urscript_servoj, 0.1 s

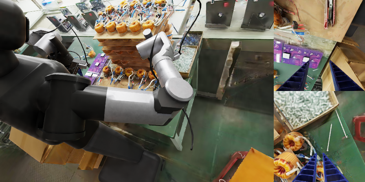R joints -34 -56 30 -104 -54 88 -22, 372 -287 78, 17 -4 -98, -48 -88 -5, 16. L joints -84 77 -81 -141 88 79 74, 202 204 184, -9 4 -100, -93 -35 7, 51. Camera -40 -526 746, 36 47 -81, 39 -86 -33
servoj([-0.5978, -0.9701, 0.5298, -1.8116, -0.9463, 1.5289, -0.3826]) # right
rq_move(216) # right
servoj([-1.4706, 1.3460, -1.4103, -2.4616, 1.5426, 1.3772, 1.2940]) # left
rq_move(129) # left

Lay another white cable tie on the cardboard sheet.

servoj([-0.5538, -0.8861, 0.4980, -1.6526, -0.8502, 1.5055, -0.4052]) # right
rq_move(215) # right
rq_move(128) # left
